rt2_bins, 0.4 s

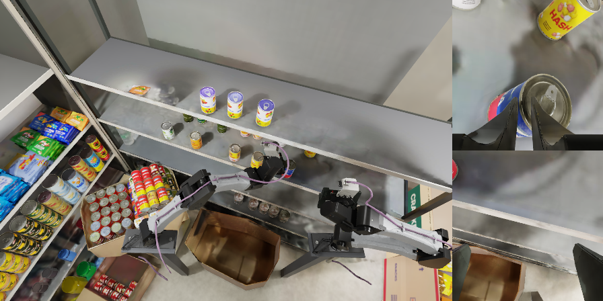R 156 -357 148, 90 -8 -43, -9 -100 0, 87. L 340 -188 101, 78 -54 -31, -35 -79 51, 11. Camera -242 69 1100, 54 1 -84, 2 -100 0

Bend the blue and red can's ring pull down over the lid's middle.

0 128 128 128 128 128 128 0 129 128 128 129 128 128 107
